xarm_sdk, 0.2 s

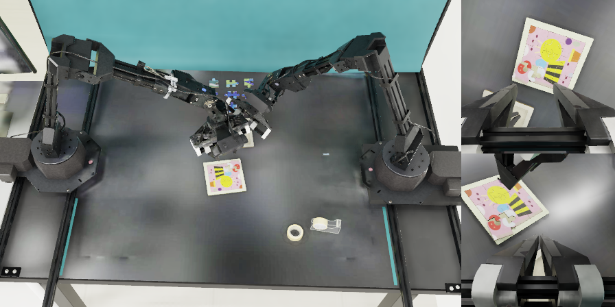R 79 3 56, -65 60 -47, 50 80 33, 0. L 5 10 90, -14 -21 -97, -45 88 -13, 41. Camera -773 -23 1254, 56 1 -83, 3 -100 0
right.set_servo_cartesian([79.2, 2.9, 55.7, 145.3, -54.9, 177.7])
right.set_gripper_position(0)
left.set_servo_cartesian([4.6, 10.1, 90.3, -172.6, -12.7, -154.5])
left.set_gripper_position(565)

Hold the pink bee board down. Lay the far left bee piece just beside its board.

right.set_servo_cartesian([60.4, 11.7, 52.4, 162.2, -63.4, 174.8])
left.set_servo_cartesian([-1.9, 4.1, 84.7, -178.5, -2.2, -167.4])
left.set_gripper_position(579)
